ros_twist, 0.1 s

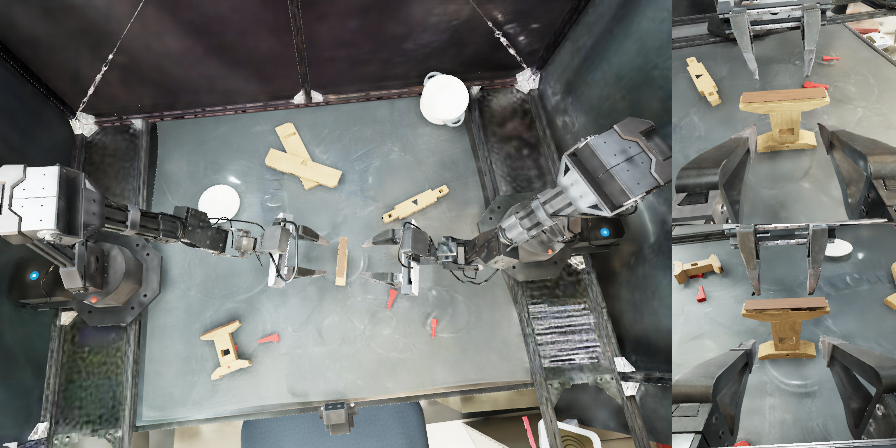R -32 -92 92, 14 93 -33, 99 -16 -2, 56. L -16 -2 87, -18 -92 -34, -98 19 -1, 56. Camera -222 -22 923, 31 -2 -95, -10 -99 -2

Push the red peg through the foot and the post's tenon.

right_twist: {linear: {x: 0.000, y: 0.000, z: 0.000}, angular: {x: 0.00, y: 0.00, z: 0.00}}
right_gripper: {position: 0.056}
left_twist: {linear: {x: -0.017, y: -0.028, z: -0.048}, angular: {x: 0.00, y: 0.00, z: 0.00}}
left_gripper: {position: 0.056}
